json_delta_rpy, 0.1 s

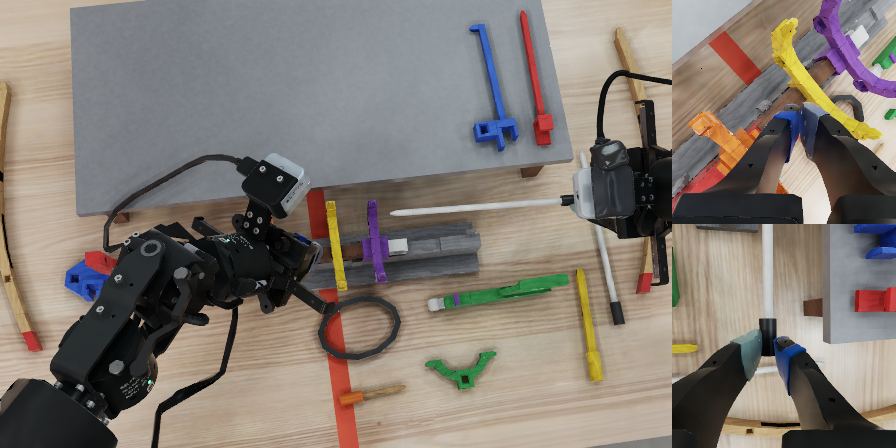R 326 -255 80, 24 47 -85, 97 -4 25, 10. L 305 15 76, 21 -59 -78, -64 -68 35, 0. Camera 130 14 824, 26 -3 -97, -12 -99 0

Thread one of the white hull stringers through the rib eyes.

{"right": {"position": {"x": 0.0, "y": 0.7, "z": -2.4}, "rotation": {"roll": -0.2, "pitch": 0.1, "yaw": 0.5}, "grip": 0.00}}
